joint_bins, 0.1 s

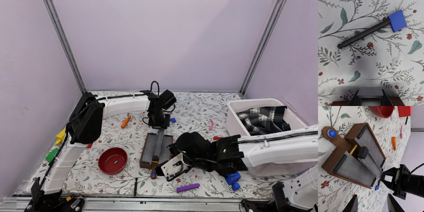R joints 75 87 51 -10 25 -67, 166 -32 132, 58 51 -64, 47 42 77, 42. L joints -49 136 116 -53 -7 -42, 362 7 55, 29 -16 -94, -14 -98 12, 29. Camera -172 9 649, 77 2 -64, 2 -100 -1

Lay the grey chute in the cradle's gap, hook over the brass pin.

128 128 128 128 128 128 117 129 125 122 134 131 127 0
